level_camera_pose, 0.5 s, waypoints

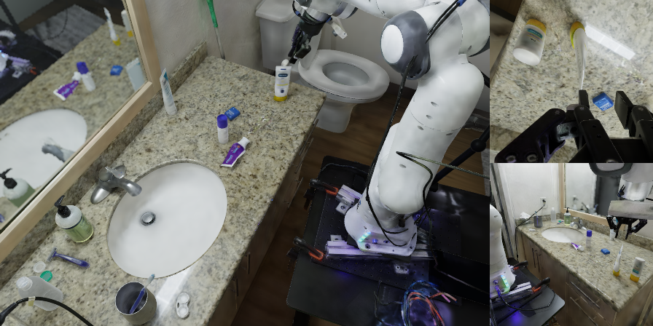R 166 789 1016, -34 94 -4, 5 -2 -100, 33. Camera 1000, 0 81 58, 100 0 0
R542697504466594496505498400033

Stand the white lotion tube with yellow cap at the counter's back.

R542700507467594498506500400033
